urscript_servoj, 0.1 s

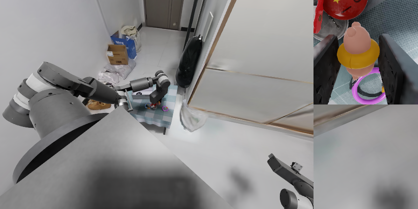R joints 111 -89 73 78 -11 -51 -157, 626 -405 140, 76 -2 -65, -3 -100 1, 86. L joints -115 -82 121 -71 -18 89 -115, 526 388 53, 1 2 -100, 100 -3 1, 27. Torso joints 377. Base. Head 42 56. Camera 129 52 792, 42 38 -83, 67 -74 0
servoj([1.9420, -1.5542, 1.2736, 1.3544, -0.1861, -0.8974, -2.7396]) # right
rq_move(0) # right
servoj([-2.0081, -1.4361, 2.1187, -1.2362, -0.3125, 1.5558, -1.9993]) # left
rq_move(175) # left
set_torso([0.377])
set_base([0.000, 0.000, 0.0000])
set_head([0.7338, 0.9757])

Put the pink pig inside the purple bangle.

servoj([-1.9679, -1.5082, 2.2102, -1.2789, -0.1917, 1.5241, -2.1568]) # left
rq_move(191) # left
set_base([0.000, 0.000, 0.0009])
set_head([0.7317, 0.9757])
